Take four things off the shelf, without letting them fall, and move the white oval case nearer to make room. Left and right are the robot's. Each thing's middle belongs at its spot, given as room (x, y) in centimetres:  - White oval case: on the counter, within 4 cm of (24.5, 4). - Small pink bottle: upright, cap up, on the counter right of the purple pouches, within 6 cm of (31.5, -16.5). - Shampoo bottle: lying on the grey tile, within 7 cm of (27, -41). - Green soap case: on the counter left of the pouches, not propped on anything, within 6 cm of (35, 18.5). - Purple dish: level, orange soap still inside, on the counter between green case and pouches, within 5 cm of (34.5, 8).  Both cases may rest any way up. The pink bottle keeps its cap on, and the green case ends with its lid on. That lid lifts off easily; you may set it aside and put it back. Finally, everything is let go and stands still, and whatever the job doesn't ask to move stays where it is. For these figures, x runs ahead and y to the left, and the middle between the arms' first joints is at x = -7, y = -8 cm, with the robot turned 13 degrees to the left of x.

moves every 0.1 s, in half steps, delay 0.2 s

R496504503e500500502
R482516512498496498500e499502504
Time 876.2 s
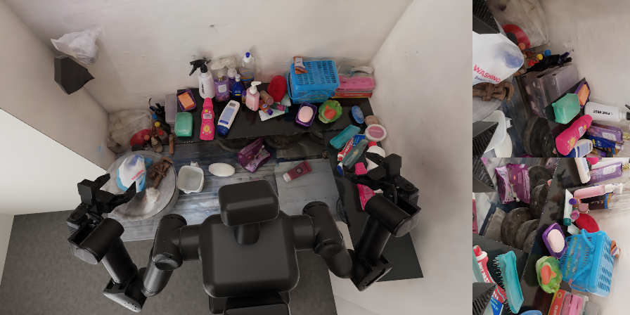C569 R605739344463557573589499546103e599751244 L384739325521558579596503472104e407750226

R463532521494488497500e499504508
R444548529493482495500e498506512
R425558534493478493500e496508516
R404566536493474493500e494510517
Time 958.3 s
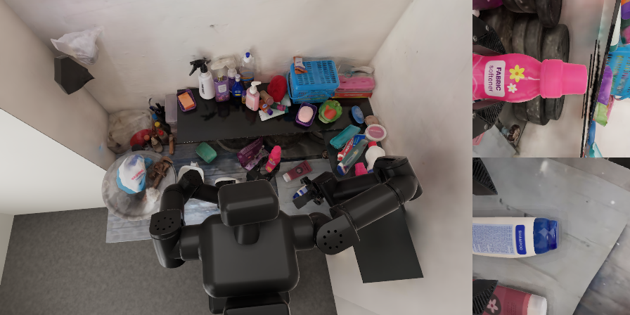C569 R585829330504598519446486583099e623692307 L540811366566514574575490435057e438751310

L482530467514508502490e512530457
L486524470510506499490e513526461
L491518475506506499490e512518471
L494512483e506510483
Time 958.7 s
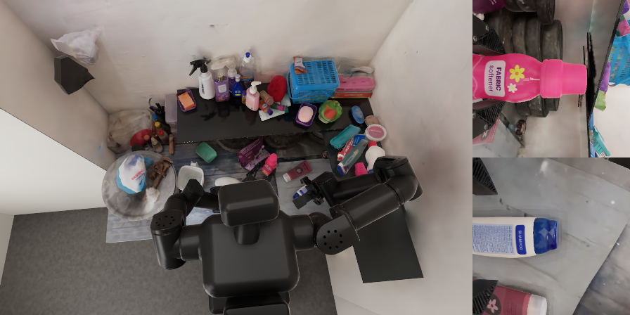C569 R585829330504598519446486583099e623692307 L536816361570504571571498430057e441758301

L499504492e501504494
hold
hold
hold
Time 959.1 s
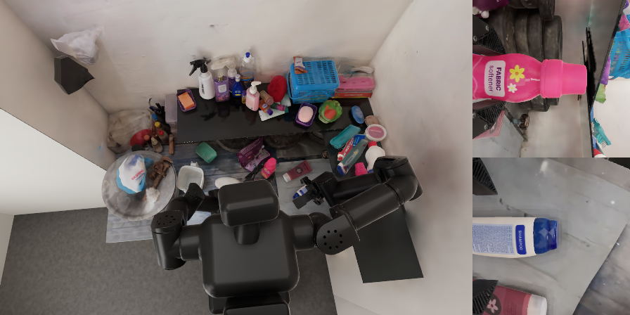C569 R585829330504598519446486583099e623692307 L536818358572503569569499428057e442760298

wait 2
L498510502
L498520502
L500520498
L504514497
L504506499
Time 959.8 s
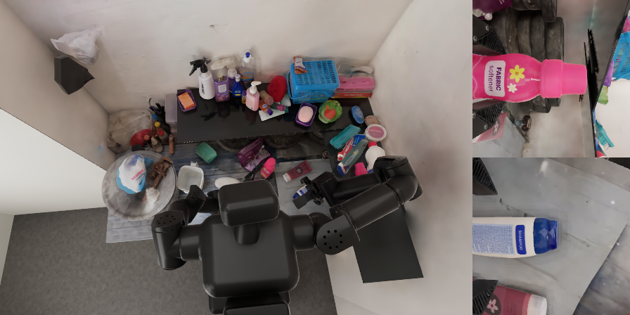C569 R585829330504598519446486583099e623692307 L535820358572503570570499428057e444761295

hold
L500498500502500500540
L500498500502500500540
L500500500502500500537
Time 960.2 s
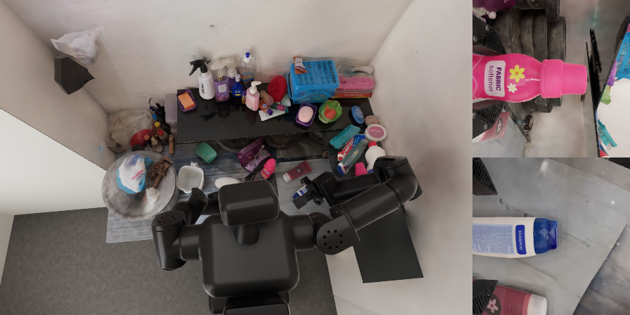C569 R585829330504598519446486583099e623692307 L535822358572503570570499428058e446763293

L500502498500500500520
L502502498500502500507
hold
hold
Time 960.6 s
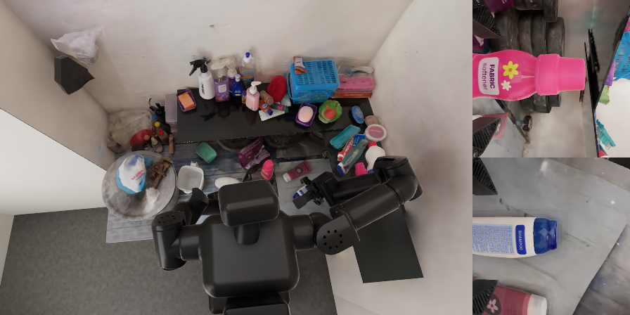C569 R585829330504598519446486583099e623692307 L535821358572502570570500428097e447763293

hold
hold
L495492495
L489482489
L485478488e440486524
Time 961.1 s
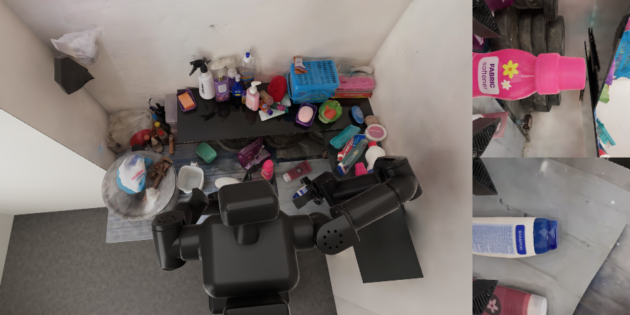C569 R585829330504598519446486583099e623692307 L535821358572502569570500428097e446763293

L483476492e441486516
L476474499
L480474495
L483476492
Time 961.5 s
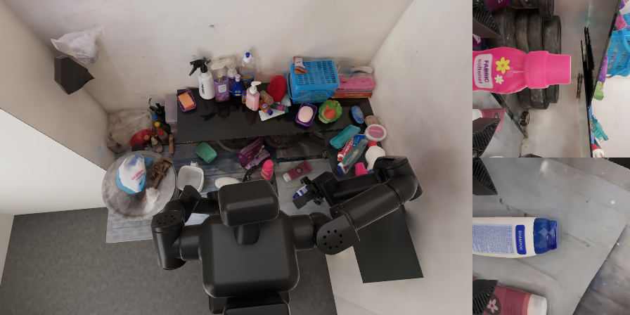C569 R585829330504598519446486583099e623692307 L533817355572502569569500428097e437760297

L483478490
L489484492
L494492497e480496497
Le487500494
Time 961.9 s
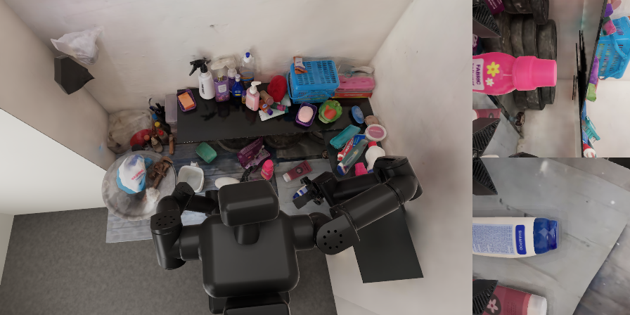C569 R585829330504598519446486583099e623692307 L530812353572502569569499428097e431758300

L496502501
hold
hold
hold
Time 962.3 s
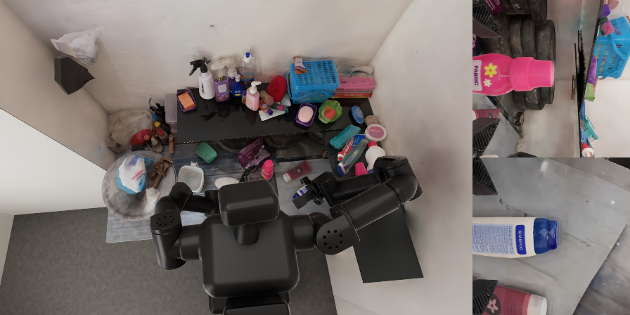C569 R585829330504598519446486583099e623692307 L530811353572502569569500428097e429757299

L498502500498498500500e494500499
L494502497494492499500e489502492
L489498494486486496500e478506481
L485492494483482494500e470508470
L474486497481476491500e463510461
L466478501479472491500e458510452
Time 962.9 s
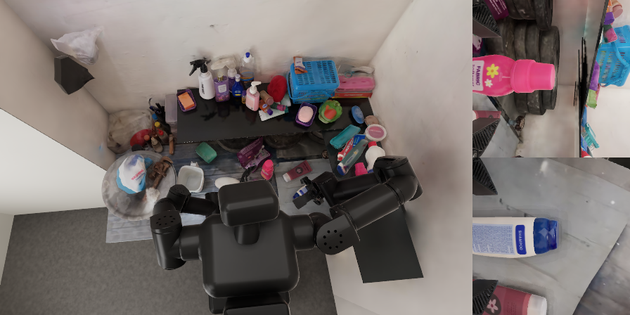C569 R585829330504598519446486583099e623692307 L529811352567505574574495433097e426758297

L455468506479470491500e451508445
L442452514481468491500e447504443
L429440519485468492500e444498438
L418428523489468494500e444494438
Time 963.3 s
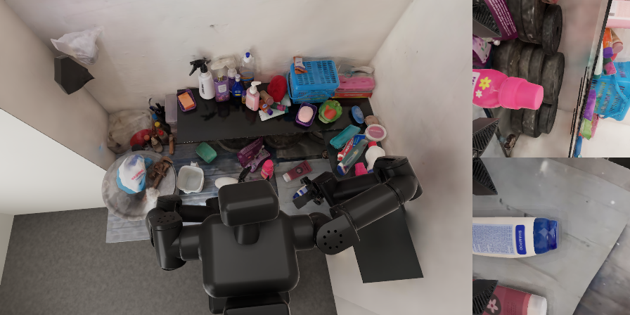C569 R585829330504598519446486583099e623692307 L522806354552513584585483450097e418759288

L408422526492468497500e444488438
L404414524498472500500e445484442
L405412520500476502500e447478447
L407412514503478504500e452476451
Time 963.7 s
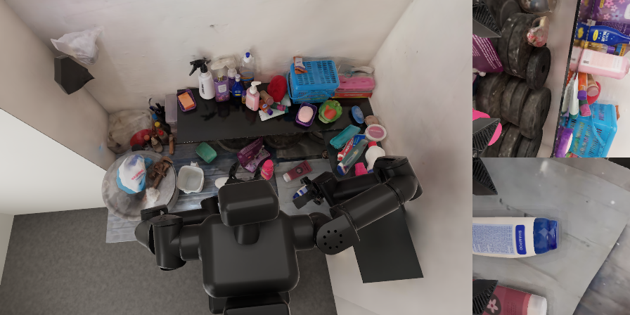C569 R585829330504598519446486583099e623692307 L506791359533518593593478471097e407758276

L418418509505482505500e459476458
L435432503503486504500e466478467
L451446502503490504500e475482476
L472466500504494503500e486488486
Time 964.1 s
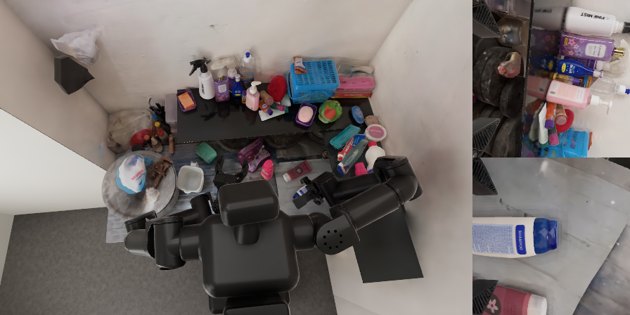C569 R585829330504598519446486583099e623692307 L489774362520516597597482483097e399754268

L486488498e493494493
L496498497
hold
hold
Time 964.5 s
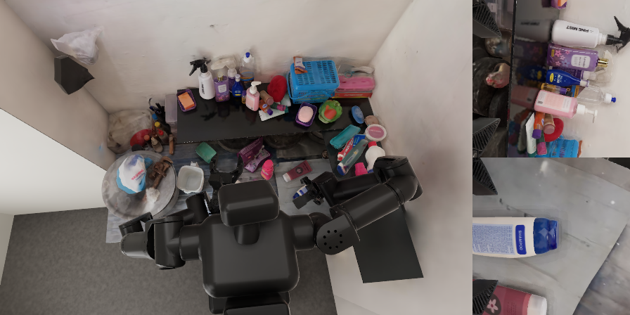C569 R585829330504598519446486583099e623692307 L484768362516515598598483487097e396752265

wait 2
L497502508500500502500e499500504
L488504529501496508500e505502511
L472502563502490514500e513508524
L455496595504482517500e522512535
L436490619503476521500e528514546
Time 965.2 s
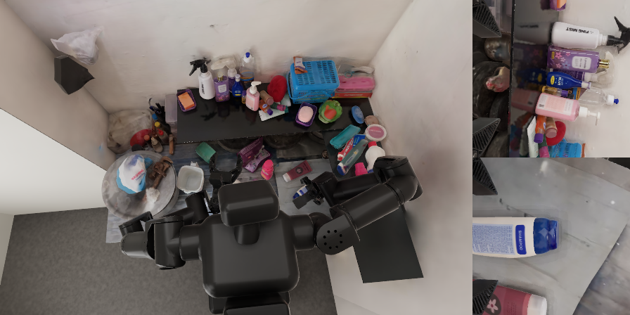C569 R585829330504598519446486583099e623692307 L482770366513516598599487489097e397752267

L417482636503472523500e533514557
L398470648501466520500e538510566
L383462650496462518500e543508572
L372452646490460513500e548502579
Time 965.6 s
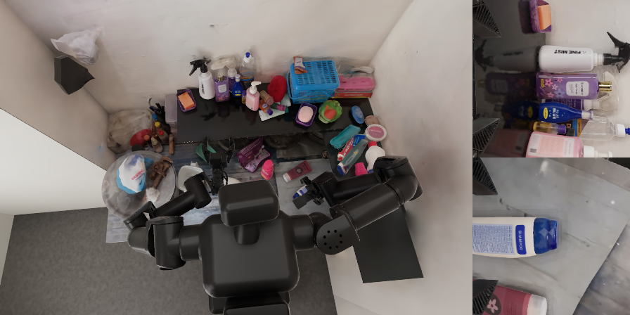C569 R585829330504598519446486583099e623692307 L468770389494517598600503506097e402755276

L364450631487460506500e550496581
L366452611482462500500e550488581
L379462591477466493500e552482581
L400466571474472484500e554476582
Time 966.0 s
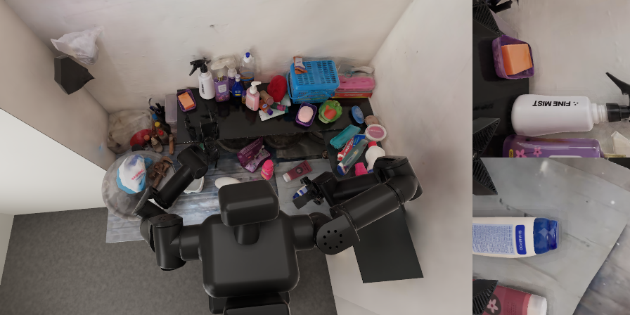C569 R585829330504598519446486583099e623692307 L442765415466525591594515531097e411755290

L424478553473480478500e553470576
L453486538473486476500e551466569
L480496526473494474500e548464565
L510498517476502471500e545464556
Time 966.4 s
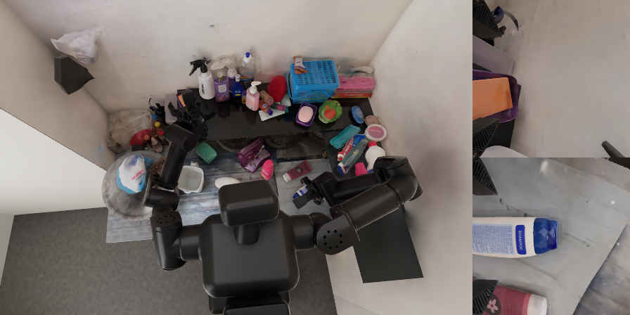C569 R585829330504598519446486583099e623692307 L423762427455547576589515544097e421751305

L525498511478506471500e540464550
L535496507481508475500e537466541
L538492505486510480500e530472532
L536492505492510483500e521480523
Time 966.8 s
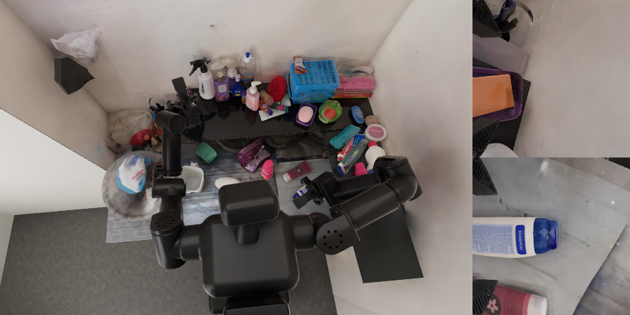C569 R585829330504598519446486583099e623692307 L424764429466568566591507540097e429745315

L524494503495506489500e512488514
L512496502e505494507
L506498503
hold
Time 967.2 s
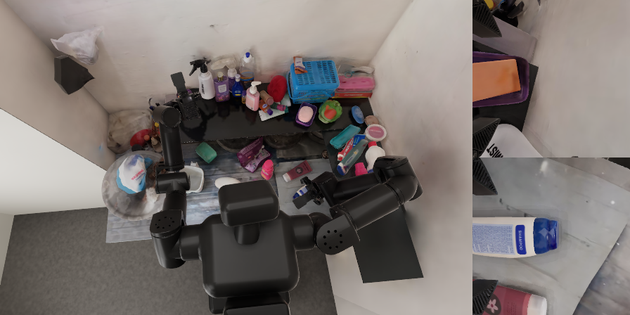C569 R585829330504598519446486583099e623692307 L429763429476574563594501535097e433741319

L502498502
L502496502
L504496503
L504498503
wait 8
L500512500500500500492
L500524500500500500492
L497534496500498500493
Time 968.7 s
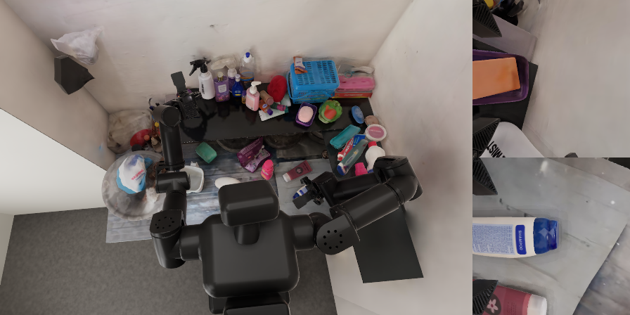C569 R585829330504598519446486583099e623692307 L430763430477574563594500535097e433741319

L495536495e468508486
L497534496e461504487
L487532494497500506500
L493528495
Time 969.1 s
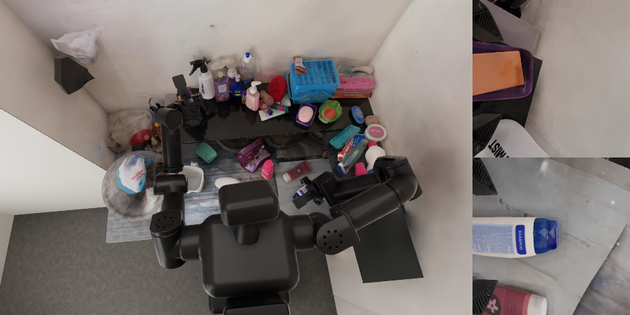C569 R585829330504598519446486583099e623692307 L431768430478574564594498535090e430742317

L496516497498500500460
L496510497498498500460e490498499
L498502498500500500460
L496502497500500502460
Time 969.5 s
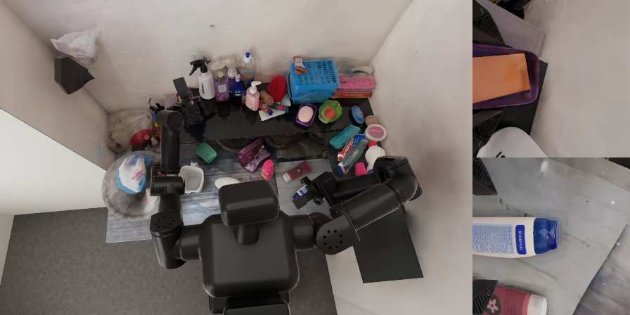C569 R585829330504598519446486583099e623692307 L430772430477574563594499535081e427743316

L496502499500500502460
L498502500500500500460
L501492492
L502480486
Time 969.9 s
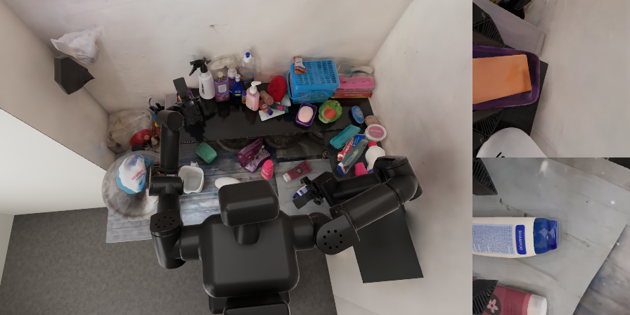C569 R585829330504598519446486583099e623692307 L430772430477574563594500535078e426743315

L504472486
L504472486
L504474484e486496498
L504474484e482494500
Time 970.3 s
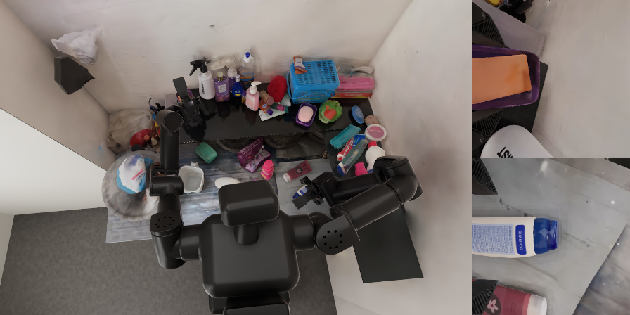C569 R585829330504598519446486583099e623692307 L431769427476574563594500535078e426743315

L498474486
L502470488
L501480494
L500490500
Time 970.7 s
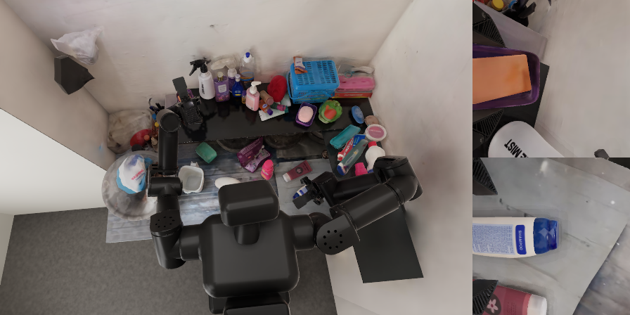C569 R585829330504598519446486583099e623692307 L432764424477575562594500535078e425743315

L498496500
L498496500
L498496500
L498496500
L498496500
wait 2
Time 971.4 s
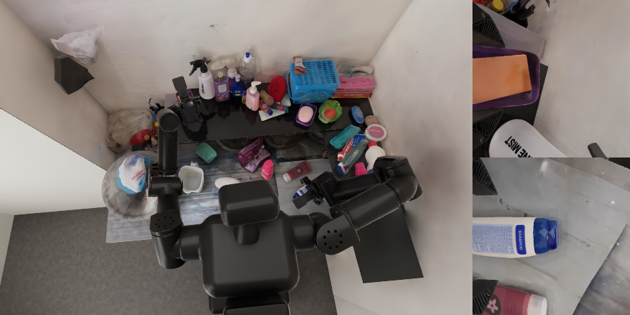C569 R585829330504598519446486583099e623692307 L432763423477574563594500535078e425743315

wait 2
L500500498e500502498
L503502490502500502490e495510489
L511506477506502503490e487524474
L521512460507506505490e479536457
L534520442509510505490e475544442
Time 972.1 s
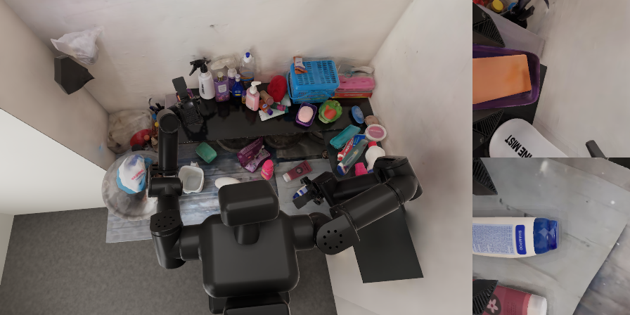C569 R585829330504598519446486583099e623692307 L433761422476573564594499535078e424744313

L548524428509512505490e473546430
L564528410508516503490e470546421
L581530392506520501490e469542415
L591530377504524497490e468536409
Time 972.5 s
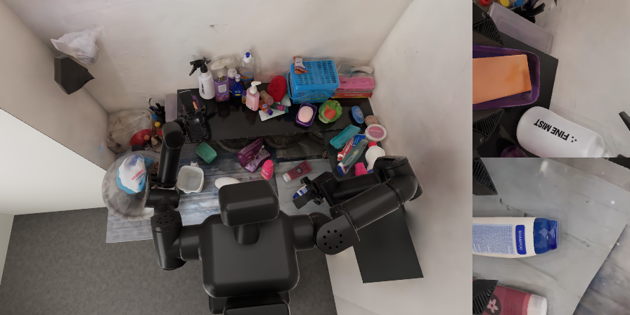C569 R585829330504598519446486583099e623692307 L441763411479567571596499529078e420752302

L599530364501526494490e468530407
L600524356497526492490e469522411
L596518353495526489490e473516416
L585512362495524489490e476510422
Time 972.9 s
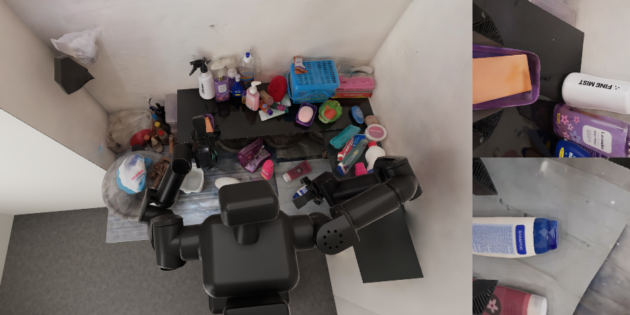C569 R585829330504598519446486583099e623692307 L459766387494565576599495513078e414758286

L568508380495520489490e478504435
L551504406495516491490e484500452
L530504439495510495490e490500470
L512504473e496500487
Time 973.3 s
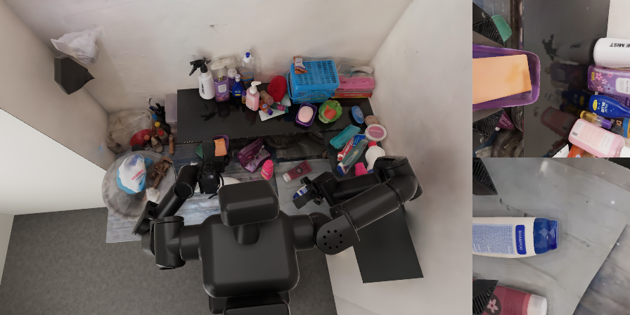C569 R585829330504598519446486583099e623692307 L475766362510566575599487498078e410760273

L503504492
L500504498
L500504498
hold
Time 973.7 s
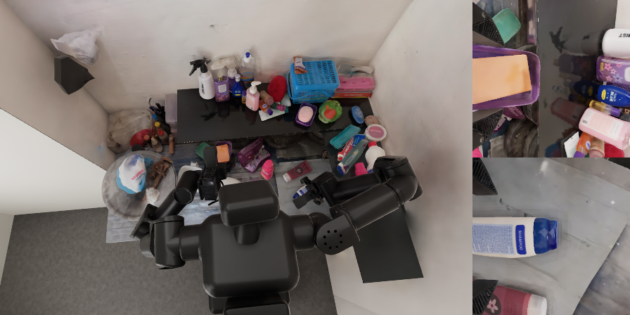C569 R585829330504598519446486583099e623692307 L478766357514567573599485495078e409760270

hold
L501512504498498498490e502502498
L506540515492494497490e506504501
L508582527486488496490e512506504
L511616538482484496490e517508506
L509644538480484499490e521510509
L506664533483484504490e525510509
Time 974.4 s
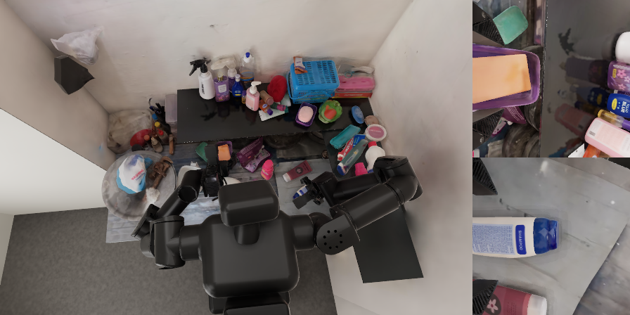C569 R585829330504598519446486583099e623692307 L478777361511571570598483502078e410761270

L501674526489484509490e527510510
L498674514492490513490e527510510
L496660503496496516490e527510510
L492638499502500518490e523508509
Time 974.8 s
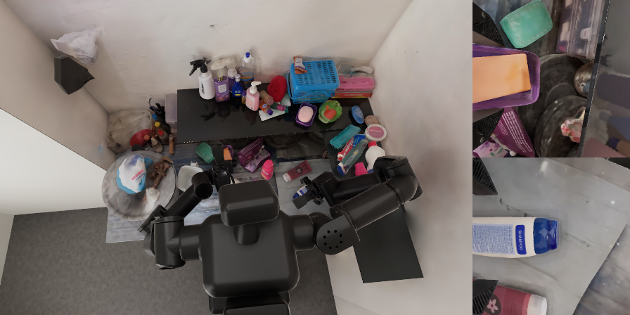C569 R585829330504598519446486583099e623692307 L478810369500577564598487516078e415763271

L491612495504504517490e521506509
L495582493504506515490e515504506
L497548496503504508490e510502503
L502518500e506502503
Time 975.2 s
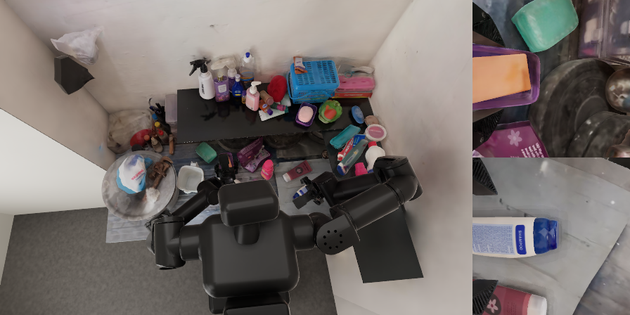C569 R585829330504598519446486583099e623692307 L476835369491575566599498515078e419764272

hold
hold
hold
hold
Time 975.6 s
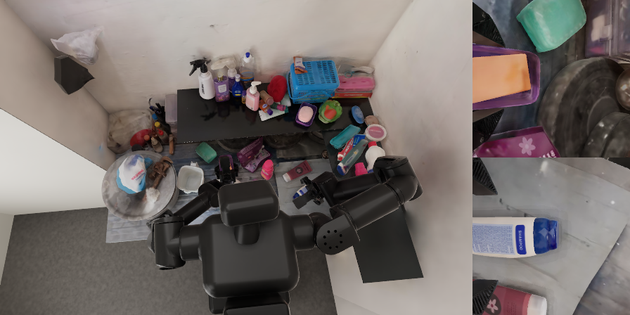C569 R585829330504598519446486583099e623692307 L476839368491574566599500514078e420765273

hold
L500508502
L500518500
L500518498
L501514496
L503508496500500500514
L503504496500500500511
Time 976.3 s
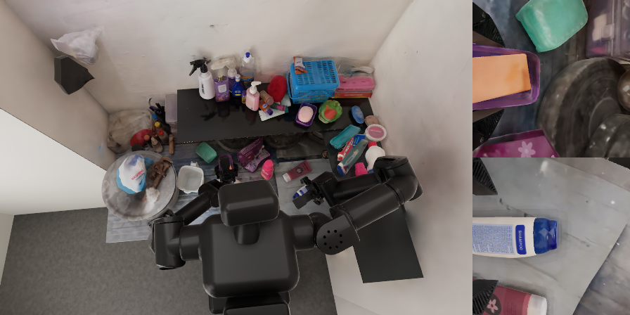C569 R585829330504598519446486583099e623692307 L476842369491574567599500514078e421765273

L505504495498502500509
L503504494
L501502494
L501502496
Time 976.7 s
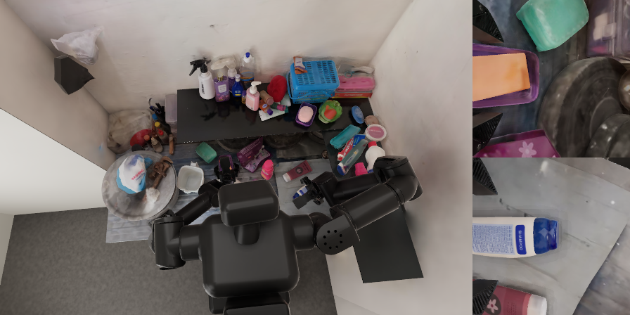C569 R585829330504598519446486583099e623692307 L476842369491574567599500514087e421765273

L501504496
L501492496
L501480496
L500470498
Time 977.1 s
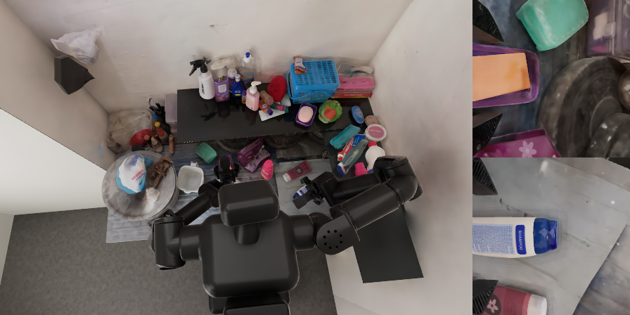C569 R585829330504598519446486583099e623692307 L476842369491574566599500514087e421765273

L498470500
L498470498
L498470498
L498472500
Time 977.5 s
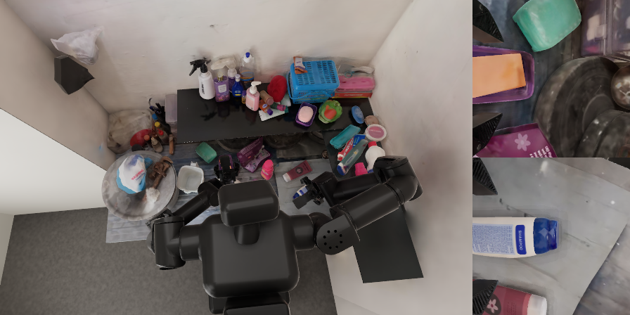C569 R585829330504598519446486583099e623692307 L476836369491574566599500513087e419764273

L498472500
L498480500
L498492500
hold
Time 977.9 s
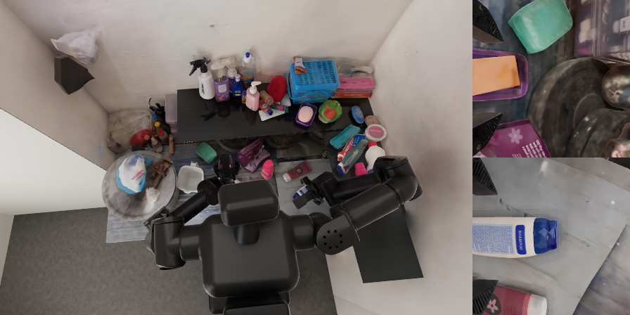C569 R585829330504598519446486583099e623692307 L476831369491574566599500513087e417764273

L496502497
hold
hold
hold
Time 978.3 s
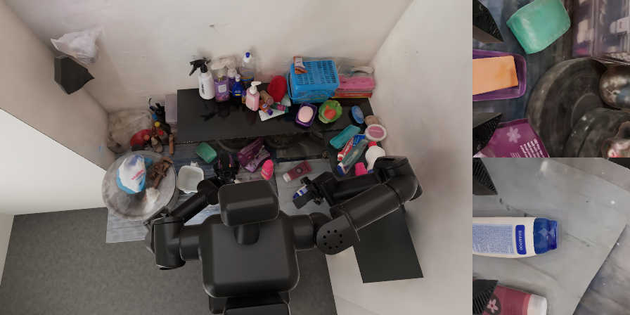C569 R585829330504598519446486583099e623692307 L476830369491574567599500513087e417764273

hold
hold
hold
hold
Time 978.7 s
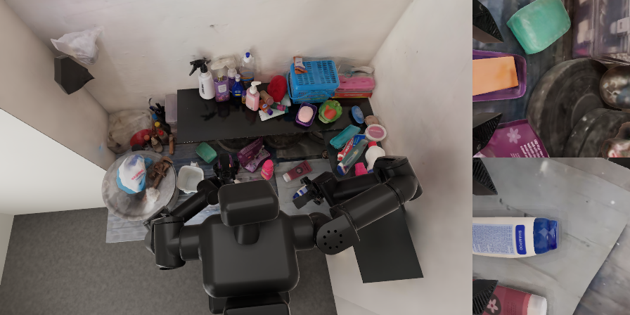C569 R585829330504598519446486583099e623692307 L476830369491574566599500513087e417763273

hold
hold
hold
hold
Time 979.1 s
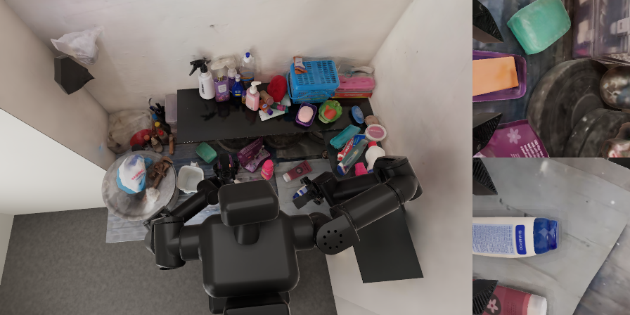C569 R585829330504598519446486583099e623692307 L476830369491574566599500513087e417763273

done
